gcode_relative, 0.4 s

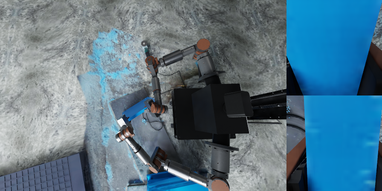R 405 -48 455, 37 -14 -92, 48 -81 32, 26. L 565 50 462, -9 -39 -92, 48 -82 30, 27. Camera 444 62 1497, -1 -21 -98, -100 3 0

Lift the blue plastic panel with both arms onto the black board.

T1 G91 G1 X1.4 Y3.6 Z-2.6 A-0.6 B-0.5 C-0.5 S0.0
T2 G91 G1 X1.9 Y2.1 Z-2.4 A-0.6 B-0.4 C-0.1 S0.0
